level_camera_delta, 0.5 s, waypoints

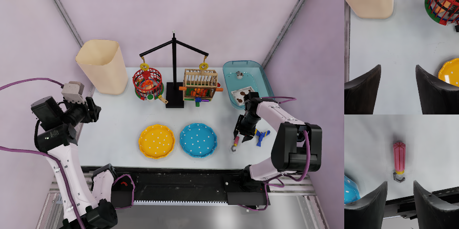R 315 794 330, 0 100 -1, 90 0 -44, 35. L -341 564 375, 12 42 90, 99 0 -13, 48. Camera 849, -2 86 51, 100 3 0

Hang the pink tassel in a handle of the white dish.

R502532505501501500501 L500500500500500500501
